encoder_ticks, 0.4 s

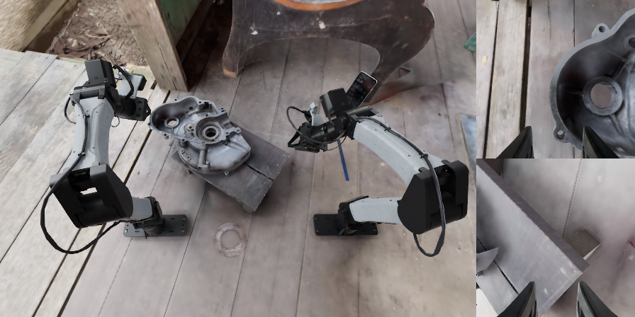R joints 18 72 52 -48 -31 26, 230 -146 144, 14 59 -80, 0 -81 -59, 31. L joints 14 74 69 -54 15 21, 320 345 213, 54 -14 -83, -20 -98 3, 36. Camera -198 40 850, 47 0 -88, 0 -100 0
2251,2868,2634,1502,1696,2348,31,2205,2892,2834,1432,2219,2288,36

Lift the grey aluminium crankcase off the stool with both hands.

2376,2879,2474,2017,1611,2677,32,2203,2911,2751,1589,2274,2344,36
